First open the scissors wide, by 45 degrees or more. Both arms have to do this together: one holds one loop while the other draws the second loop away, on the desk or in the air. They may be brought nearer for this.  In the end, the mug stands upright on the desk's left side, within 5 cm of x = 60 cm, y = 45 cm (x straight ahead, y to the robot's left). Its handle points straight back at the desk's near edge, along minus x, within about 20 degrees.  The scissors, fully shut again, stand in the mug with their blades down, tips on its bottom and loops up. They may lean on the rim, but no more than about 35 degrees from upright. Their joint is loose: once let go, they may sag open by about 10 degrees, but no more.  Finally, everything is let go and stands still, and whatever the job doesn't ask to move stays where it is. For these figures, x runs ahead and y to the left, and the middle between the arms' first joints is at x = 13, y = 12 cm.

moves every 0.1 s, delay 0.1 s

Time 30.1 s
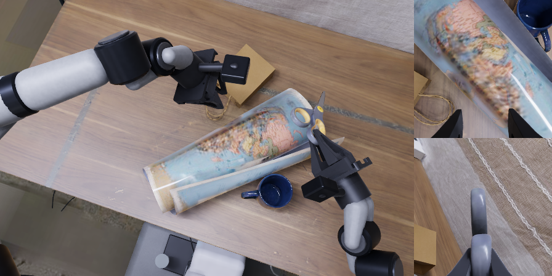C573 R550655298455504589562429534009e561669168 L508664316552583483472498404029e406622286

R513506482491496516491e483520491 L499505485504513504500
R514507483489497516491e483521493 L498505486504512504500
R512503484490496516491 L498505485505512504500
R509500484491496515491 L499505484505513504500
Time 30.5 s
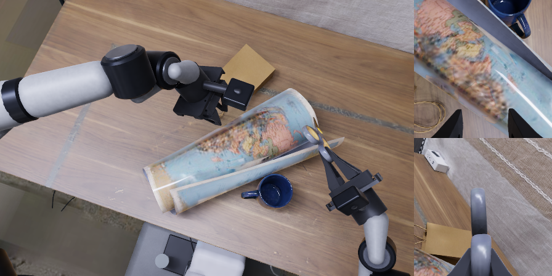C573 R555659290448506585574452548009e555675164 L508667308544587477455498411029e406620285

R511504485489497515491 L499505484504513503505
R510507484488496515491 L499505485504512503505
R510509484487496515491e491511501 L499506484504513504500
R509509485487497515491e492512503 L499506484504513504500
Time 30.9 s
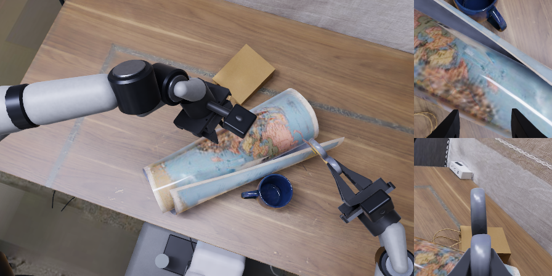C573 R558662284442511581578478559009e553676163 L506670301535589472440498420033e406619285

R509504486489497514491 L500506484504513504500
R507504488489496512491 L501505484504513503500
R505502492493498507491 L502502491504508501500
R502504493492498507491e499505505 L502499498503503500500
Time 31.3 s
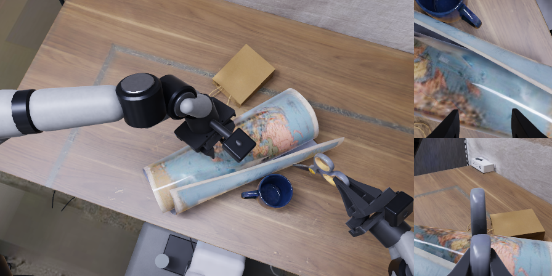C573 R562665280438512577578500563009e552679164 L506673294526591469429497430033e407618284

R502505492490497508491e499506507 L501498503
R505501493493498507491 L501499504
R504501496496499504491 L501499504
R502502497496499504491 L501499503
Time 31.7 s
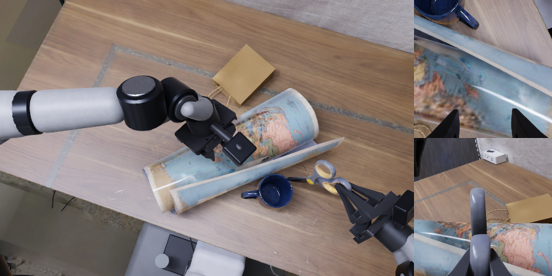C573 R563667277435514575576515563009e552679165 L506673294526592470429497430033e407618284

R500502496495498504491 L501498502
R501502496495499504491e500504505 L501498501
R501501496495499504491e499505506
R502500496496499503491
